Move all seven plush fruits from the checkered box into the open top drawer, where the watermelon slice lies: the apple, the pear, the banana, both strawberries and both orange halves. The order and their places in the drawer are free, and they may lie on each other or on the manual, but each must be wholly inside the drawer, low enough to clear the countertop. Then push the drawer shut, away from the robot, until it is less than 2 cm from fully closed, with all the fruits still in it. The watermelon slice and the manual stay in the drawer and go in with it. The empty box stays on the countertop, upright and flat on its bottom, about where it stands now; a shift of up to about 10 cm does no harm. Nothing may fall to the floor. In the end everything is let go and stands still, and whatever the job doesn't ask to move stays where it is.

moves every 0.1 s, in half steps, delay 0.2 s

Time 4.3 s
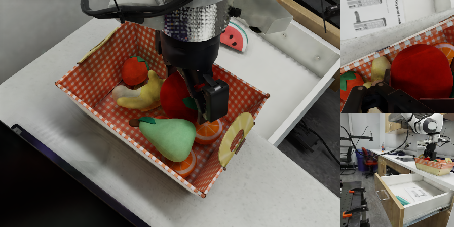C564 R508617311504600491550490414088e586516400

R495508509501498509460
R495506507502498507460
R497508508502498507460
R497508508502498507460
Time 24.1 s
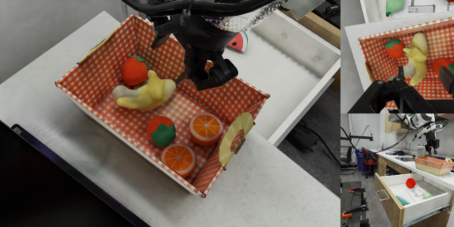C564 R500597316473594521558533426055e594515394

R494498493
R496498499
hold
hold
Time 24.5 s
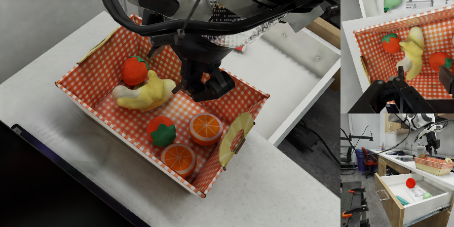C564 R499597313473594521558533426055e592519392

hold
hold
hold
hold
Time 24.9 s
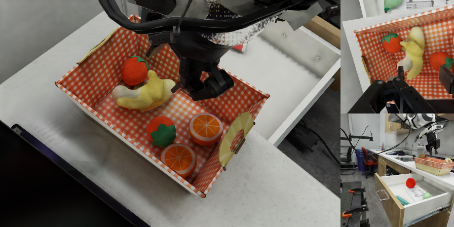C564 R499597313473594521559533426055e592519392

hold
hold
hold
hold
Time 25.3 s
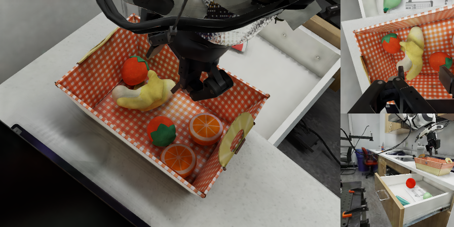C564 R499597313474594520559532426055e592520392

hold
R493522502503500503505
R486544503505500504505
R478570507506500507500
R469588510507500509500
R464582510506500513500
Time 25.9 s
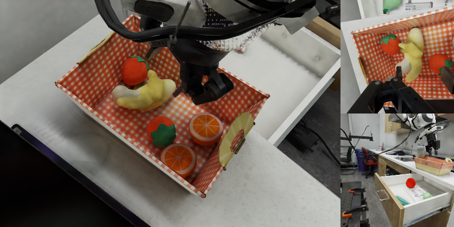C564 R499600313475594522559533426060e591521391

R460582515504502512500
R459578519502502511500
R463570520500502511500
R465562521500502511500
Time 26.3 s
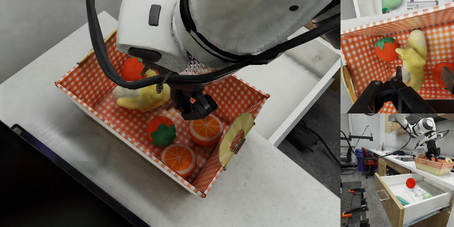C564 R496613315474593524560536428060e589526389

R472546519498502510500
R479532516498502510500
R485518512498502510460
R488510509499502508460
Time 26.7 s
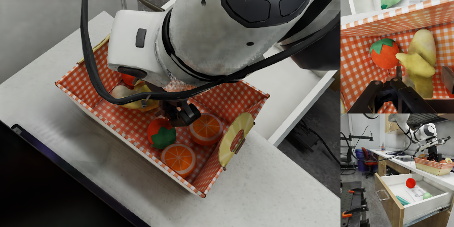C564 R492623317473593525560536428060e587530388

R491504507499502508460
R492502505499502508460
R492502505499502508462
R492502505499502508463
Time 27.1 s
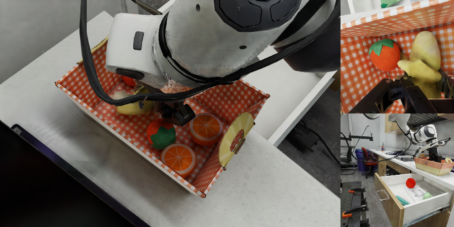C564 R491624318473593525559536428038e586530388

R499486504499502508463
R506468500500502506463
R525430496
R539392493
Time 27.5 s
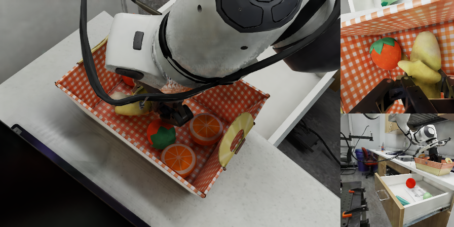C564 R490624317471593524559537428037e586530388

R550362497
R556346505
R553354513
R547370517
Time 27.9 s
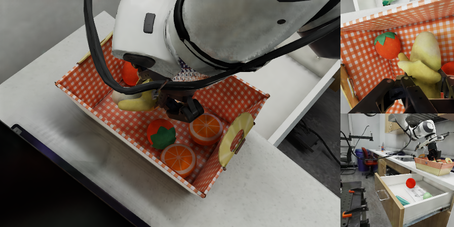C564 R494612314470593523558537428037e589525389

R537404520
R529432519
R521462518
R515480518
